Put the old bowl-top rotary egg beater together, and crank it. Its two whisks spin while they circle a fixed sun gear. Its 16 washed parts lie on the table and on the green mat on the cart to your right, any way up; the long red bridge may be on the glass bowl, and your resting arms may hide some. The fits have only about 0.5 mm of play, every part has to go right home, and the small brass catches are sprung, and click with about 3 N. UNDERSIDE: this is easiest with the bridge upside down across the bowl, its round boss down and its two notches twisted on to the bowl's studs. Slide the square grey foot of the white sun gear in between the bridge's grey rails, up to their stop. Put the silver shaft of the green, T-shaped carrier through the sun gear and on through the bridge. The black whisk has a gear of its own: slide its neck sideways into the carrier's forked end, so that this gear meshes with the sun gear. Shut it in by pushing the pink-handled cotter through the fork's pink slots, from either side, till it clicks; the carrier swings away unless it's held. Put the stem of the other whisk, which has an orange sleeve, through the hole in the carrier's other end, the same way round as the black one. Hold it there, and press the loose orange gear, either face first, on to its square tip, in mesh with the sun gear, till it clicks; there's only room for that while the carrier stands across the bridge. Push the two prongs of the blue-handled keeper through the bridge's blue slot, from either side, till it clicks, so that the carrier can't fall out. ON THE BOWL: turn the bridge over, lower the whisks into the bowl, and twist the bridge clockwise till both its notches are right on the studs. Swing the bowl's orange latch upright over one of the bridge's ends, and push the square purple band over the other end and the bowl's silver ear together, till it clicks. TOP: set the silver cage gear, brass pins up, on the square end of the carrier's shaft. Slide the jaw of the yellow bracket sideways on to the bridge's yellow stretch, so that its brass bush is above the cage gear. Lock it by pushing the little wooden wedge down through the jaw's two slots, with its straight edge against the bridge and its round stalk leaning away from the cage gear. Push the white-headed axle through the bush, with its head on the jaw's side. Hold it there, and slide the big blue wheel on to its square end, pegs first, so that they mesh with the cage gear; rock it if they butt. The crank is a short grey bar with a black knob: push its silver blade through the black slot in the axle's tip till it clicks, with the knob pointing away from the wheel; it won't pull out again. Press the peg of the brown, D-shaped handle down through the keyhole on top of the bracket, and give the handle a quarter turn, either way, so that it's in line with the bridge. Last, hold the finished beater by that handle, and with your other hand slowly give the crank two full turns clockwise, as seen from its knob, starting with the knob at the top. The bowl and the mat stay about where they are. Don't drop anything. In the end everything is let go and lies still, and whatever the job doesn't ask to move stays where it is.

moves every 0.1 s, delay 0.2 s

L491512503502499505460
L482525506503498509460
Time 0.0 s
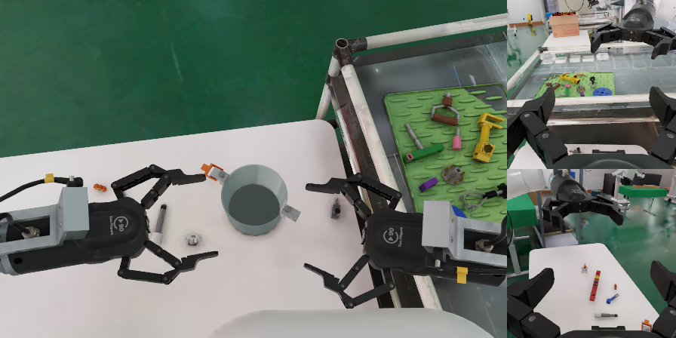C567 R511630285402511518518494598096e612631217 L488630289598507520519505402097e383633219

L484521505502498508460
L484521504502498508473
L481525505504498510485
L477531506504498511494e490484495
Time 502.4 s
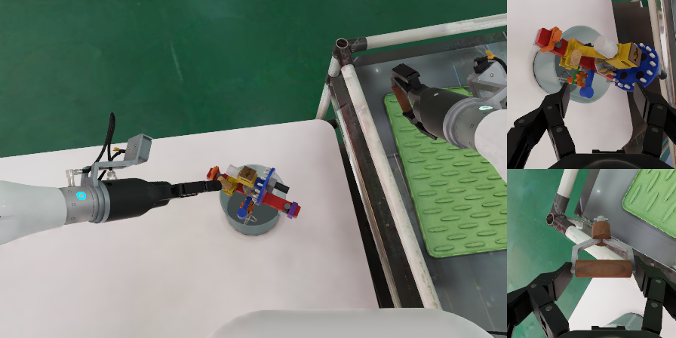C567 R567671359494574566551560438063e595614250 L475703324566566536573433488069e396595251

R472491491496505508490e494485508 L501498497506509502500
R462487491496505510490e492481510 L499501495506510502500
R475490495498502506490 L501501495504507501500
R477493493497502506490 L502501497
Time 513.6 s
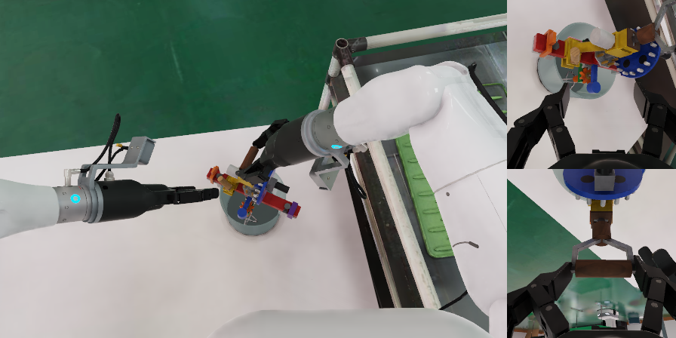C567 R495690334453586521457499409063e563601266 L474704323569565532572437471069e398597252

R499506500
R499505500
R500504500
R500503500
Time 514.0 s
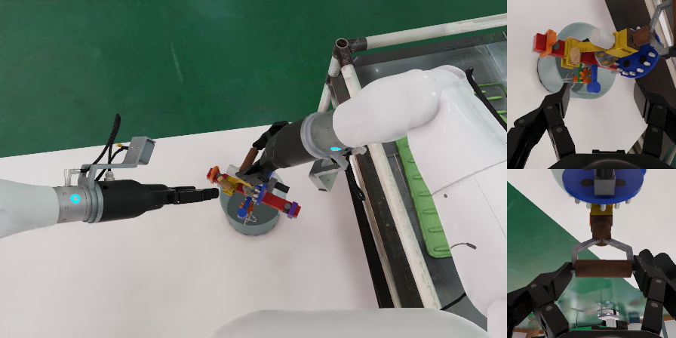C567 R495692334453586521457499410063e563602266 L474704323569565532572437471069e398597252

R500504500
R500504500
R500504500
R500503500
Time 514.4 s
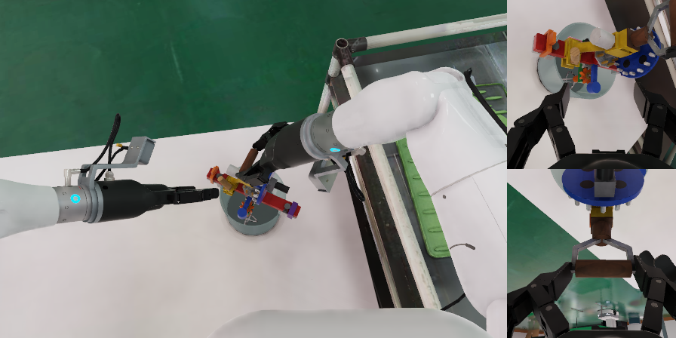C567 R495693334453586521457499410063e564602265 L474704323569565532572437471069e398597252

R500502500
R500502500
R500502500
R500502500
R500502500
R500502500
R500500500
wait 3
R500500500500506500490
R500500500500512500490
R501500500501512500490
R502500501501512500490
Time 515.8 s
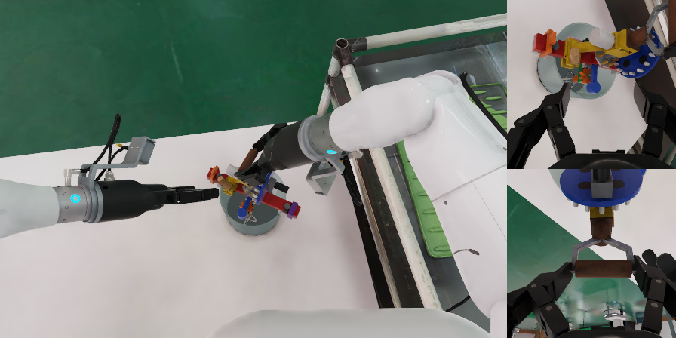C567 R494693334455586524451498413063e566603265 L474704323569565532572437471069e398597252

R502500501500513500490
R501500501500513500490
R501500501501512499490
R501500500501512499490
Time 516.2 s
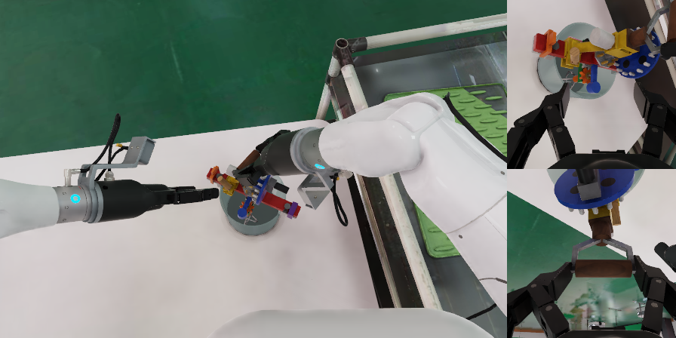C567 R495693335460586532435497424063e572604263 L474704323569565532572437471069e398597252

R501500500500512499490
R501500500500513499490
R500500500500513499490
R500500499501512499490
